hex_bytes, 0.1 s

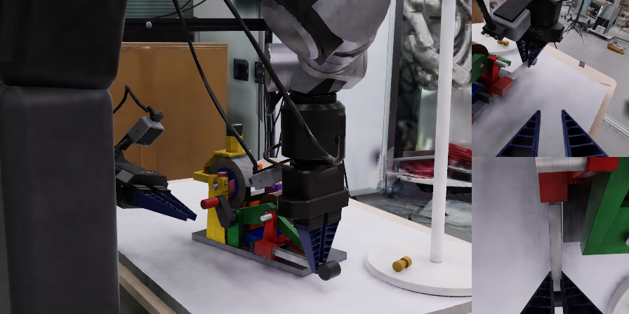R 115 354 925, -2 100 1, 71 0 70, 10. L -72 291 968, 85 24 -48, -42 -25 -87, 25. Camera 385, 0 21 98, 100 0 0

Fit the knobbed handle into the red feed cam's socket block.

8118048007F480E800FFF800800800800800800BFC
